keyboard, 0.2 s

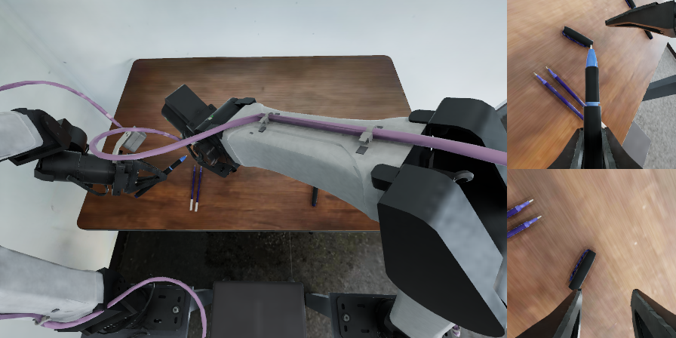R -77 463 280, -8 87 48, 49 -38 78, 35. L -221 459 214, 80 59 14, 52 -55 -65, 12. Camera 555, -2 90 44, 100 3 0

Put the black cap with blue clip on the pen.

R> a4 f9 w6 k5 e6 j1 L> x12
